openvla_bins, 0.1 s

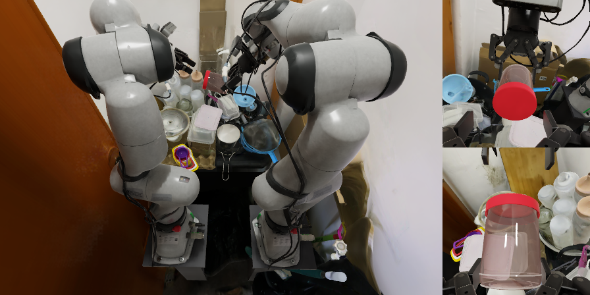R 10 -266 963, -68 48 55, 10 -69 72, 73. L -113 -323 939, 84 46 29, -5 60 -80, 89. Camera 959, -2 -60 -80

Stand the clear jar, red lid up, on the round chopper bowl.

128 128 128 128 128 128 93 128 128 128 128 128 128 255
